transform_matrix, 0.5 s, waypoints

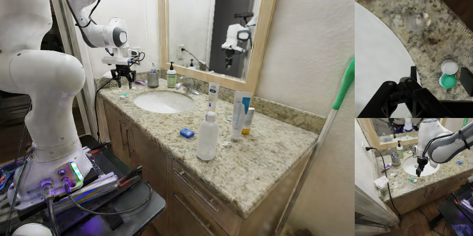R 439 328 85, 0 2 -100, -53 84 2, 63. Camera -77 -568 386, 65 61 -45, 68 -73 1
matrix: -0.845 -0.535 0.001 0.439 -0.534 0.845 0.024 0.328 -0.014 0.020 -1.000 0.085; gripper: 0.063

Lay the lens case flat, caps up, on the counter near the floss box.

matrix: -0.854 -0.520 -0.001 0.451 -0.520 0.854 -0.005 0.373 0.004 -0.004 -1.000 0.057
